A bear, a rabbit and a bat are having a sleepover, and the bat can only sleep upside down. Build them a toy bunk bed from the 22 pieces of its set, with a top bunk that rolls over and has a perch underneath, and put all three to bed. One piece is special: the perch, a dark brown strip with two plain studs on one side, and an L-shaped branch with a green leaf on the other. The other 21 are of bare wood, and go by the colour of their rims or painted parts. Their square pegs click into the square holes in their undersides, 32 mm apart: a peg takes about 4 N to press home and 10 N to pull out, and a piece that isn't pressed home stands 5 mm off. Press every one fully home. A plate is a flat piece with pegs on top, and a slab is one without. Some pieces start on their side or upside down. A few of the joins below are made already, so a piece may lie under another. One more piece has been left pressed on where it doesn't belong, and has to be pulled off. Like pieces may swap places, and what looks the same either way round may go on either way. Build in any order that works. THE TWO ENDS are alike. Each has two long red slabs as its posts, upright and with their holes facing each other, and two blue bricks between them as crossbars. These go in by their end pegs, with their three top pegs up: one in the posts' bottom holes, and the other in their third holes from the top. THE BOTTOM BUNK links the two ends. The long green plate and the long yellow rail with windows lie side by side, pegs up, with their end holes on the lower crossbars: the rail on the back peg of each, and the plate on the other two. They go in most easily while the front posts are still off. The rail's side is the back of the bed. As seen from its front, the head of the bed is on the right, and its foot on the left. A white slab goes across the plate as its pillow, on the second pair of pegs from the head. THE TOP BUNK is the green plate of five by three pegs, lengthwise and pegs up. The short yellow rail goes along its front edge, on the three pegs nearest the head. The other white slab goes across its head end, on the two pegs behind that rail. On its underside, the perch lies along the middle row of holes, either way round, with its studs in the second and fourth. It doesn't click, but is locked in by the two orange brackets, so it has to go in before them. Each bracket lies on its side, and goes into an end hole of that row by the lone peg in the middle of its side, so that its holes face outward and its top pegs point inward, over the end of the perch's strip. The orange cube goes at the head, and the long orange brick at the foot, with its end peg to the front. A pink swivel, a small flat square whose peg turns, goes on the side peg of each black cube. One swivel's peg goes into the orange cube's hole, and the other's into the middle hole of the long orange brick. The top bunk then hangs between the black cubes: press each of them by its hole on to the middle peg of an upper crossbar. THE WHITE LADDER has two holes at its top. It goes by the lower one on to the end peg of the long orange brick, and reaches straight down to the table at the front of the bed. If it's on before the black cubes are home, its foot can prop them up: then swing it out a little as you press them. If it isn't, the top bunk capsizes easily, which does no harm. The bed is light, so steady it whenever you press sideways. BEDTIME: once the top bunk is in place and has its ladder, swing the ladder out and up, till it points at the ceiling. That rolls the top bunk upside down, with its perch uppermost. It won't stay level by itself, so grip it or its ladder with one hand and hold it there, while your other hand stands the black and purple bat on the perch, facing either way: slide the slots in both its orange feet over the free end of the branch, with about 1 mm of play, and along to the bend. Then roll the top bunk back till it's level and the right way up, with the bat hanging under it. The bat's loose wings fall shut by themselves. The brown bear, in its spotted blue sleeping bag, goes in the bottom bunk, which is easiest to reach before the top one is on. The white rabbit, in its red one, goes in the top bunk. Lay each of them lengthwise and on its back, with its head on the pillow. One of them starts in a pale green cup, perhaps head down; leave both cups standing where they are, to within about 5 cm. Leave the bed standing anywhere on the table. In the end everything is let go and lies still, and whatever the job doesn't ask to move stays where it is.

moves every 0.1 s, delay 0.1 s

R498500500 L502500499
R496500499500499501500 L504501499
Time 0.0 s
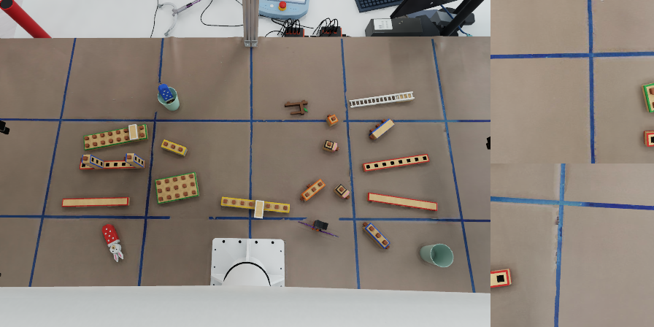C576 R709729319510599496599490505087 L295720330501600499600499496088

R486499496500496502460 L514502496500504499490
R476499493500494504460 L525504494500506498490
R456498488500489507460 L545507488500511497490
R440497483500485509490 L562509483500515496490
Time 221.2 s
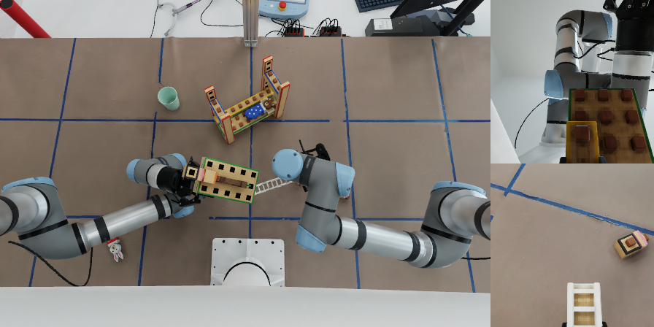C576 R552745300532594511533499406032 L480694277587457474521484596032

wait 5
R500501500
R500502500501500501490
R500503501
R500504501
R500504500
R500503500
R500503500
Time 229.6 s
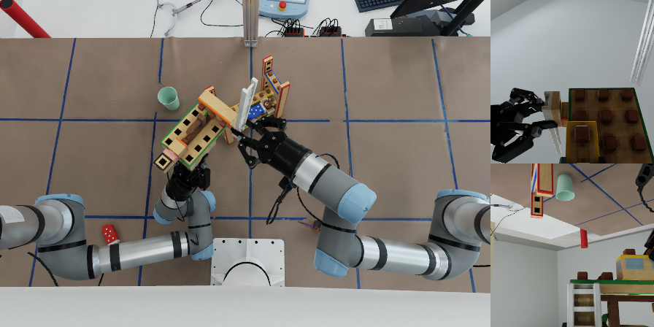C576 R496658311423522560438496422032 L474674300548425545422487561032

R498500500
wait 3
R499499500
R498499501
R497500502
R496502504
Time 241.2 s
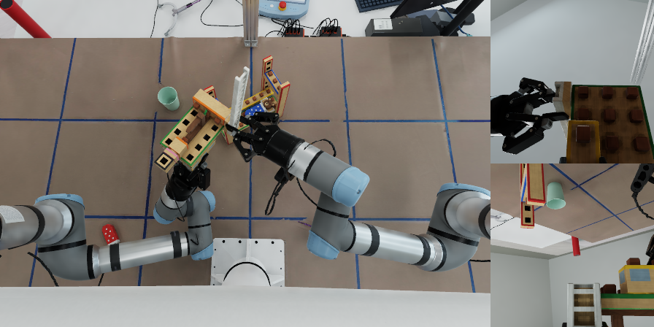C576 R493663315420526554442490419032 L474674300548425545422487561032

R499503500
R500502500500500501514
R500502500500500501506
R500501500500500500506
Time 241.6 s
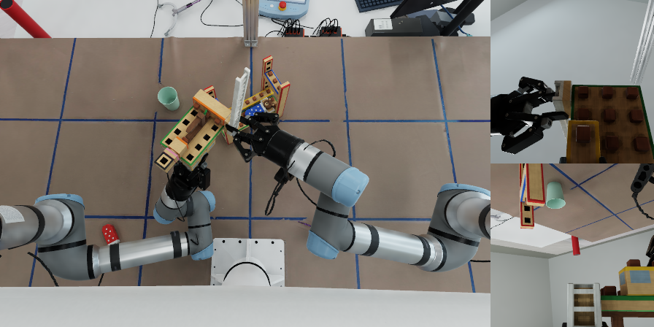C576 R493663315420525554442489419032 L473674300548425545422487561032

R500501500500500500506
R501501499
R502500498
R506499496
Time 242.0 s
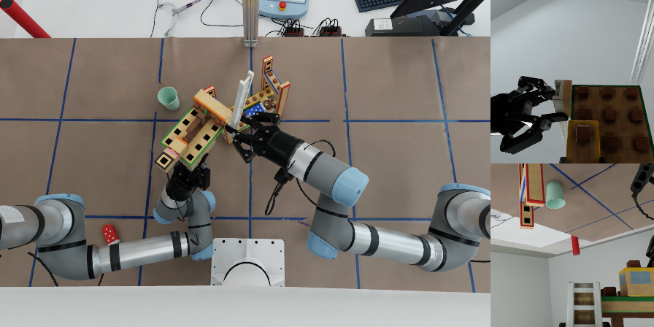C576 R493663315420525554442489419037 L473674300548425545422487561032

R510496493
R517493488
R524491484
R532489483497500501540
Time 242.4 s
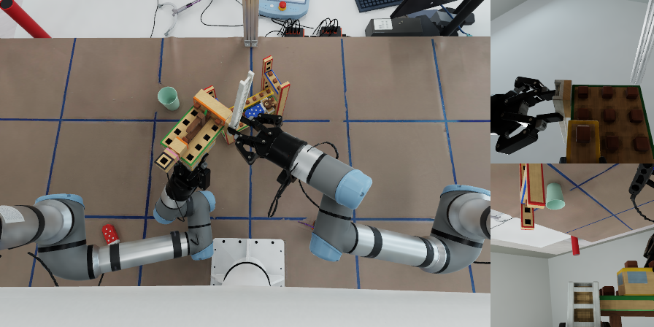C576 R495663313420525554442489419037 L473674300548425545422487561032

R538487483494500503540
R538489495483499508540
R537490508472498513540
R531493522460495519528
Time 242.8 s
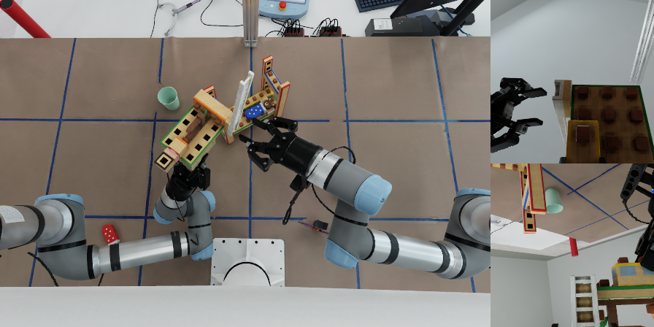C576 R503661310419526552443483420059 L473674300548425545422487561032

R527496531451492524512
R519501535446487527500
R515504537444484529500
R507506534444480530500
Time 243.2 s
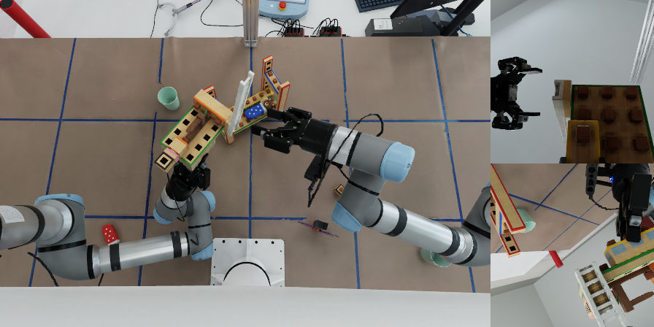C576 R509660316411526537455444430078 L473674300548425545422487561032

R503507531445477530500
R495510526447475529500
R488511522449473529500
R474514515452473526500
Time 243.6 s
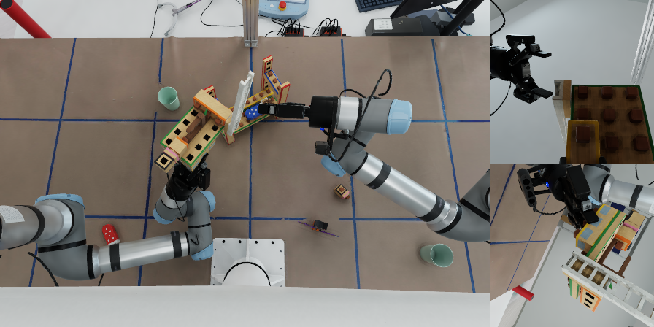C576 R509661324401511511486409460079 L473674300548425545422487561032

R461515509456473523500
R449513501467479517500
R441510495478485511500
R442505492487491506500
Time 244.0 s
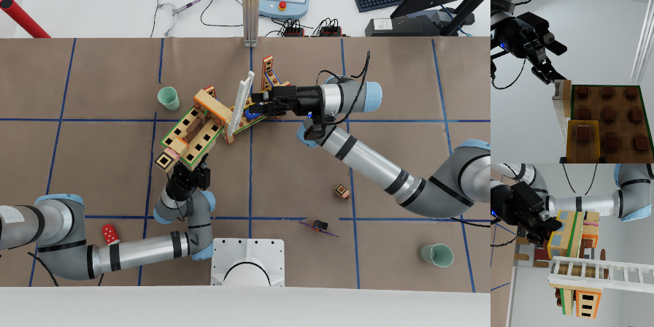C576 R500665327401491489510401495079 L473674300548425545422487561032

R446500491493495503500
R453497492497498502500
R458495492
R464494494
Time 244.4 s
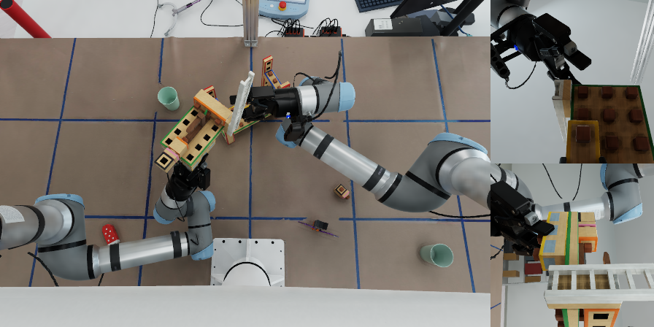C576 R488666325402486484514401503079 L473674300548425545422487561032

R468494495
R475495496
R481496497
R488497498500500500493
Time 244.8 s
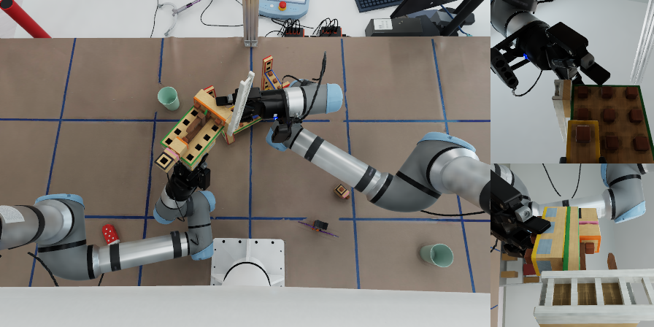C576 R480665324402485484514401503079 L473674300548425545422487561032

R492498499500500500493
R495498499500500500493
R497499500
R498499500
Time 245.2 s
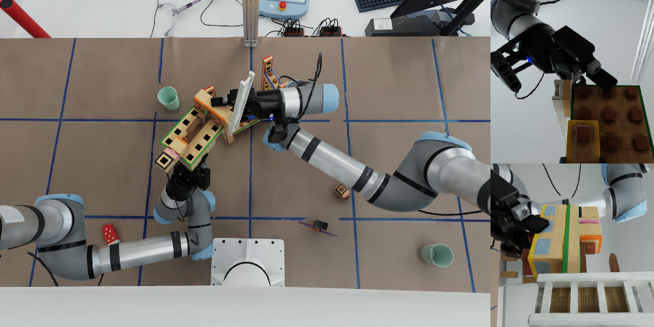C576 R478665323402485484514401503073 L473674300548425545422487561032

R498499500
R499499500
R499498500
R499498500
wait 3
R499499500500500500460
R500500500500500500460
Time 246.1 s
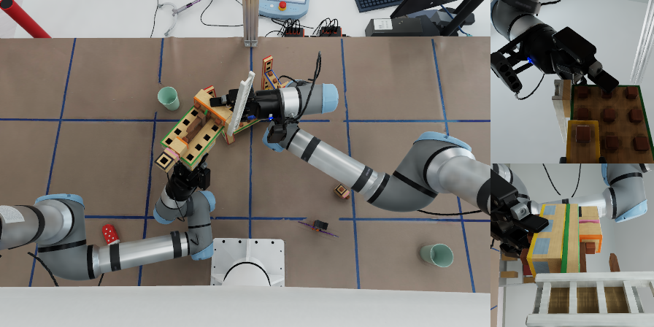C576 R478665323402486484514401503072 L473674300548425545422487561032

R500501500500500500460
R501502500
R501502500500500500460
R501502500500500500460
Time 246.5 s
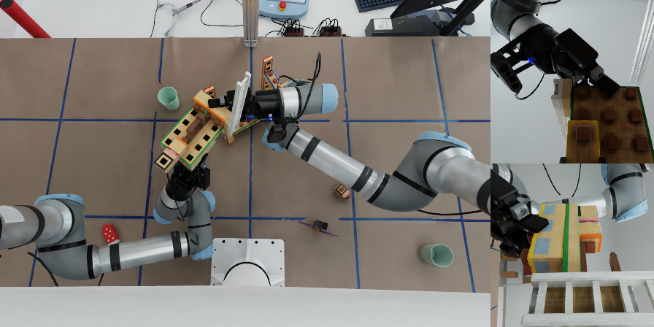C576 R477665323402486484514401504059 L473674300548424545422487561032

R501502500500500500460
R501502500
R501502500
R501502500
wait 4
R500501499500500500514
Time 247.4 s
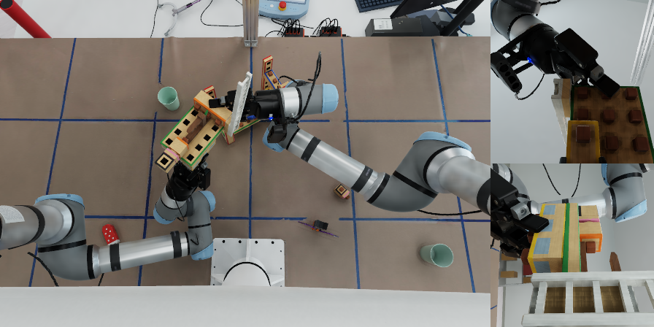C576 R478665323402485484514401503059 L474674300548425545422487561032

R500501499500500500507
R500501499500500500507
R500501499500500500507
R501501500500500500506
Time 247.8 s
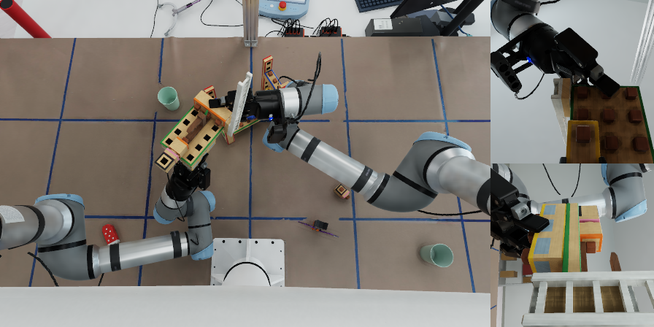C576 R478665323402485485514401503064 L473674300548425545422487561032

R502500501
R507500502
R512501503
R522502504
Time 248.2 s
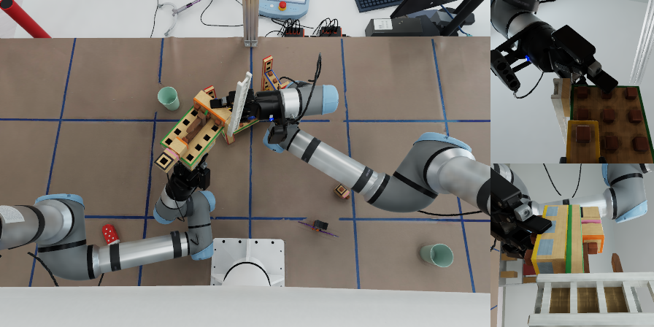C576 R478666323402485485514401503066 L473674300548425545422487561032

R531502506
R543504508
R552506509
R559517506509503498479
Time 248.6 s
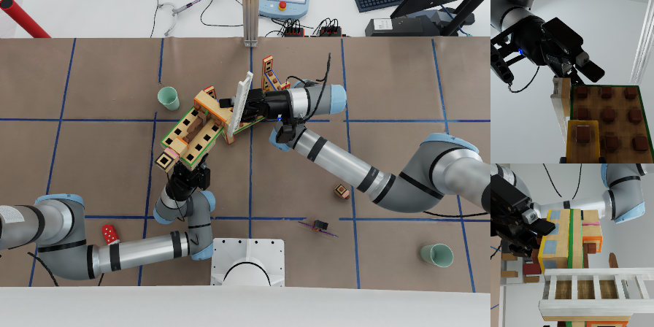C576 R485667324402485485514401504066 L473674300548425545422487561032

R563527502516506497479
R563540496529510494479
R562550491538512491490
R558557487547513488492
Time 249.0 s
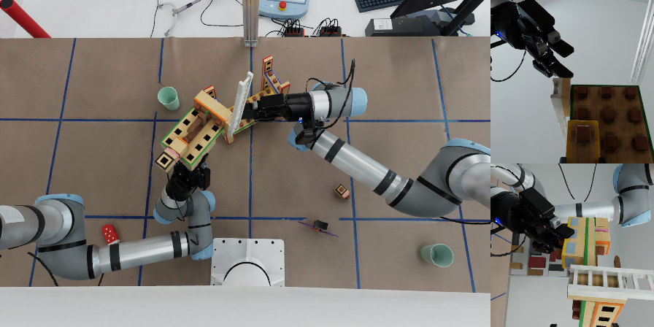C576 R499673325401489487512401491049 L473674300548425545422487561032

R555561483554512485500
R550563481558509482500
R548563480561506479500
R545562479562502476500 L499499499500501499490
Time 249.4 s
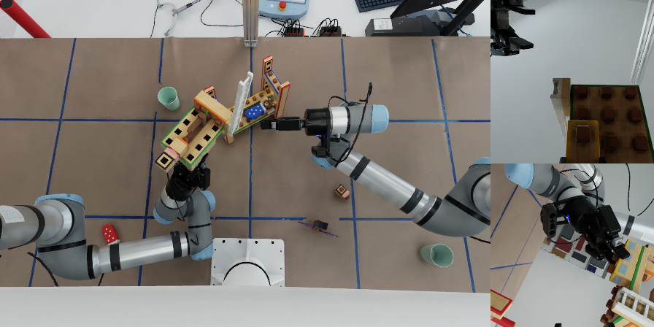C576 R513688321400505497498413450045 L473674300548425545422487561032

R544561479562498473500 L498498499499501498490
R543560479562493471500 L496494499495506493490
R543559479561489469500 L495489499491510489490
R543558479560483467500 L496483504482517483490
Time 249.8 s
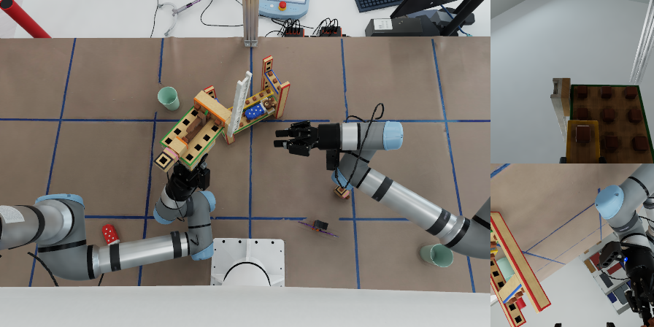C576 R524703316404526505483452414045 L473673300547424545423489563032

R544557479558479466500 L498477509475523479490
R545556478556474464500 L504474517468527479490
R547555478554470464500 L510472524464529480490
R549553477551465463500 L519473532461527484490
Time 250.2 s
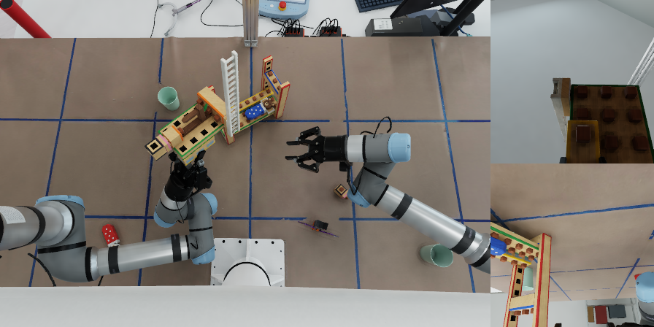C576 R534718311414549509491503400045 L473668302544426551435513575032

R550552477548461463500 L525475538461524488490
R552550477544457463500 L531479543461519492490
R553548477541454463500 L534482547463515496490
R555545476537450464500 L538486550464511500490
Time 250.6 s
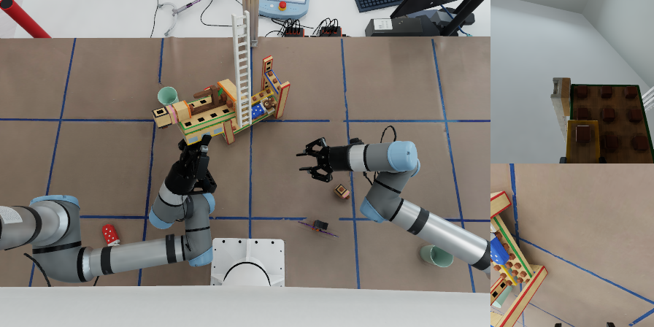C576 R546731305430571510528540413045 L479662310549440563455544577032

R556543476534447464500 L540490553466508502490
R558540475530444465500 L542494555468505505490
R559538475526441465500 L542497557470503506490
R561535475521438467500 L544500557472502507490
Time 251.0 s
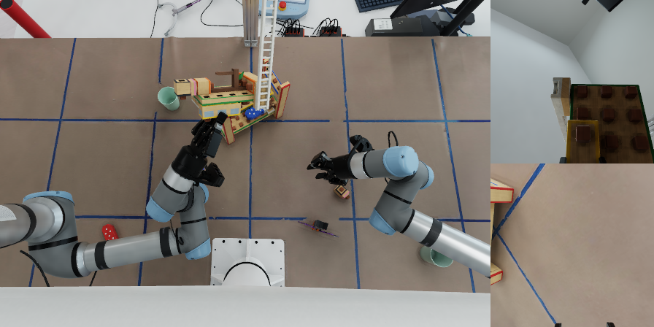C576 R559742300451587508573546449045 L489660322556461573460564565032

R561532475517436467500 L545502558473501507490
R562529475512434469500 L546504558473500507490
R562526475508433470500 L546505557474500507490
R559522477504434472500 L547506556473500506490
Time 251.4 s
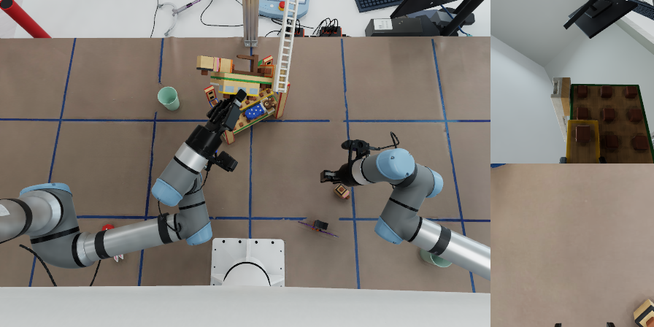C576 R574750293475597503597525501045 L501660336559483579456575550032

R556519479500436475500 L547505555472500505490
R546514483497445479500 L548504553471500504490
R537511487495454483500 L548503552469500504490
R524506492496467489500 L546502548468499504490
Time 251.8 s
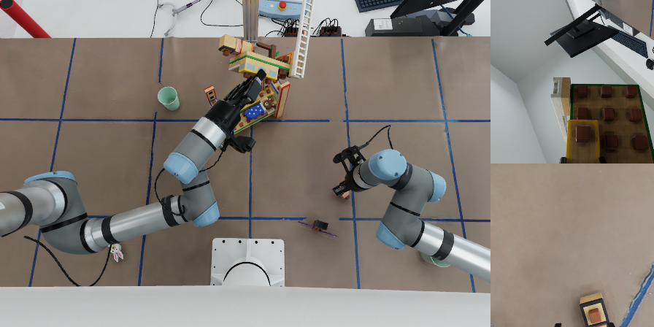C576 R588756288497600496586504551045 L513661349560504580452582532032

R514503495497478493500 L543501544466497504490
R507501498498487496500 L535500537469496504490
R503500499499493498500 L527499530472495504490
R501499500499497499500 L517499521479495503490
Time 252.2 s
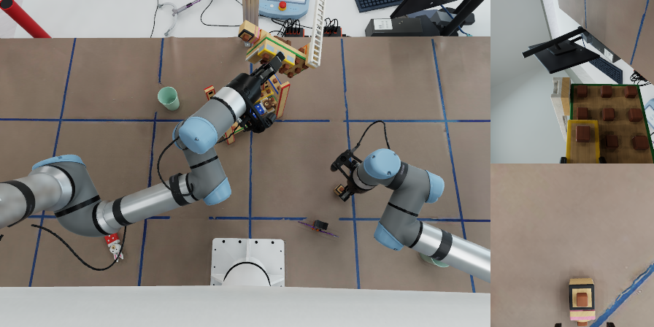C576 R592757286506600494573500569045 L524662359559528576449585508032

L510499514485496502490
R499498501 L505499509491497501490
R498498501 L502499505495498501490
R498498501 L501499503
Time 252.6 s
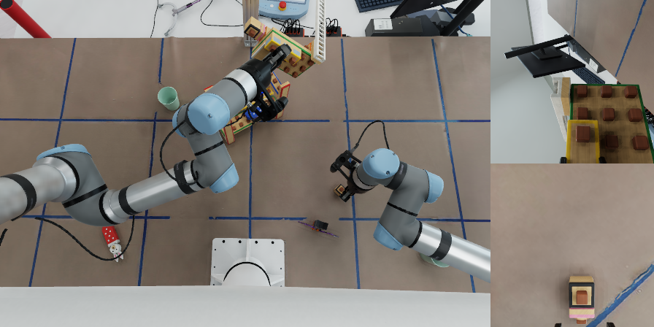C576 R593757286507600493571500570045 L528662363556540573447584494032

R498498501 L500499502
R499499501 L500499502
R499499501 L500498502
L499498502
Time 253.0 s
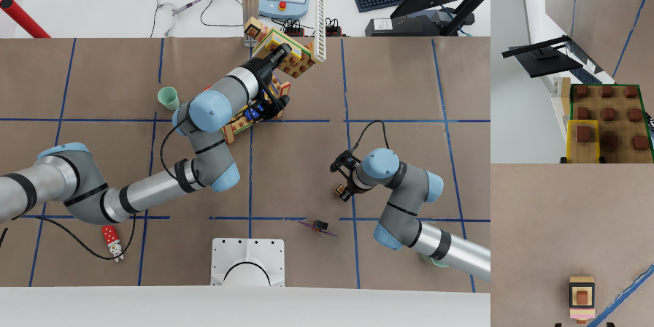C576 R593757286507600493571500570045 L528662363555541573446584492032

L499499502
L499499501
hold
R499501501
R498502502
R496509503
R495517505
R495527506501500500500
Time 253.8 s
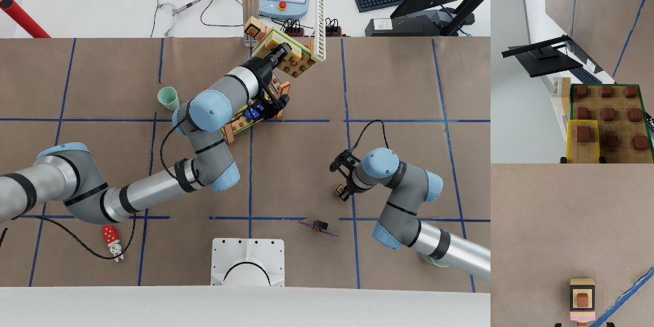C576 R592757287506600493572500570045 L528662363555542573446584492032

R494536506
R496540504
R498541502
R500537500
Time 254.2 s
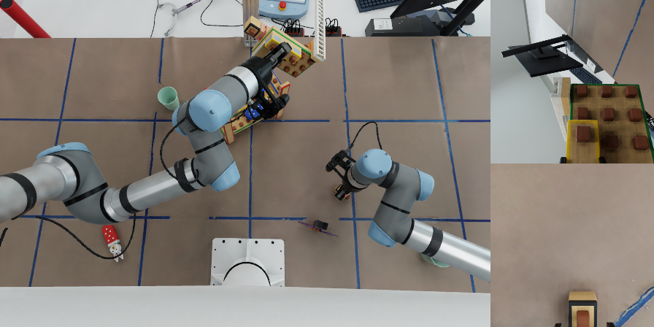C576 R590765288506600494572500570045 L528662364555541573446584492032

R501532499
R502524498
R502517498
R501511498500500500492
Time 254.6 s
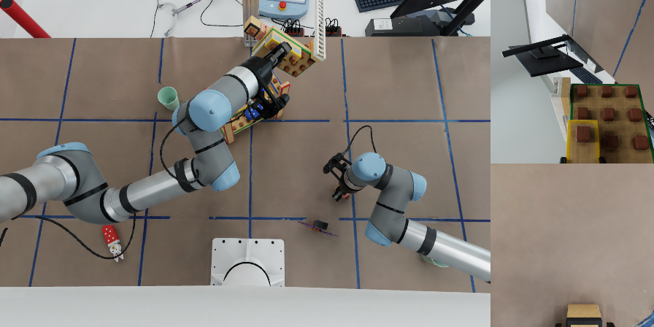C576 R590772288506600494572500570045 L528662364555541573446584493032

R501507499500500500492
R501505499500500500460
R501503499500500500460
R501503499500500500460
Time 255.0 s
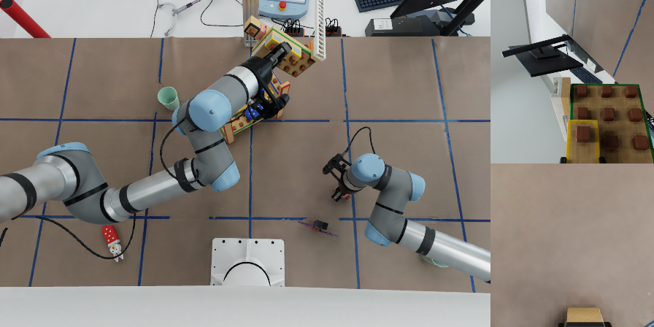C576 R590774288506600494572500570038 L528662364555541573446584493032

R501502499500500500462
R501500499500500500468
R502498499500500500468
R502489499500500499468
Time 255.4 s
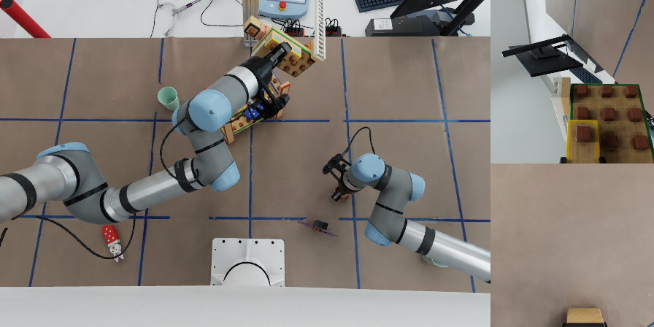C576 R590774288506600494572500570032 L528662364555541573446584493032

R502480499
R502472499
R502467499
R502472499
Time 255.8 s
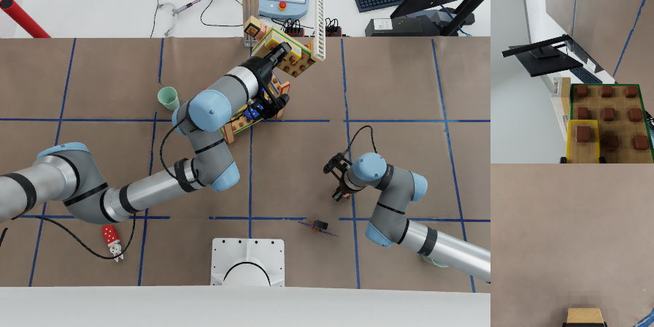C576 R590770288506600494572500570032 L528662364555541573446584493032

R502477499
R502486499
R502492499
R502496499
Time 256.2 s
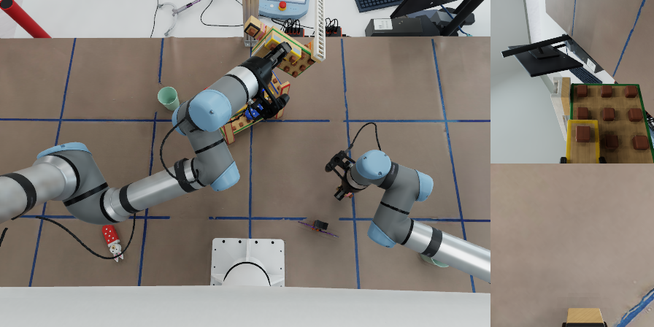C576 R590764288506600494572500570032 L528662364555541573446584492032

R502499499
R502500499
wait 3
R500499501
R499498501500501501490
R495492506504507502490
R491486510507512503490
